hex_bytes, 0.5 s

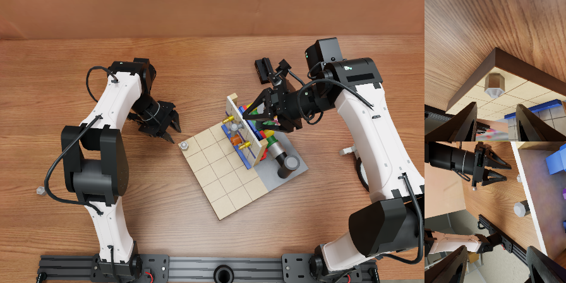R 93 617 288, -80 60 -5, 60 80 0, 57. L -109 797 324, 45 86 -25, 47 0 88, 36. Camera 888, 0 93 36, 100 0 0

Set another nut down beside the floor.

80080080080080080061E91E5584997CC9BD72C9B9
